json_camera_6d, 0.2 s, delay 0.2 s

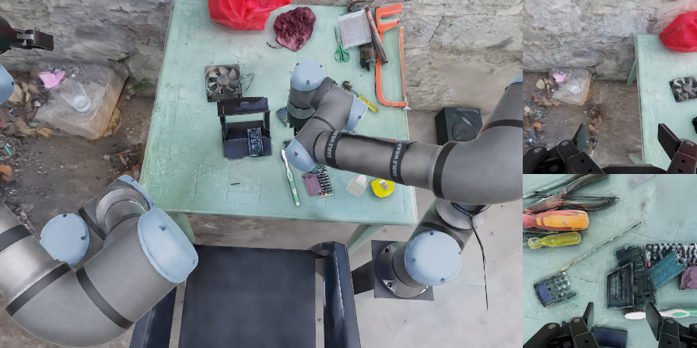R 105 -118 1160, -1 37 93, 20 91 -36, 66. L -498 -278 818, 0 -16 99, 100 3 1, 87. Camera 1108, 1 -37 -93
{"right": {"position": [0.105, -0.118, 1.160], "rotation": [0.980, -0.182, 0.079, 0.198, 0.913, -0.356], "gripper": 0.066}, "left": {"position": [-0.498, -0.278, 0.818], "rotation": [0.035, -0.987, -0.159, 0.999, 0.035, 0.006], "gripper": 0.087}}

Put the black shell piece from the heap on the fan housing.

{"right": {"position": [0.109, -0.117, 1.159], "rotation": [0.968, -0.231, 0.099, 0.251, 0.899, -0.359], "gripper": 0.066}, "left": {"position": [-0.498, -0.278, 0.818], "rotation": [0.035, -0.987, -0.159, 0.999, 0.035, 0.006], "gripper": 0.087}}
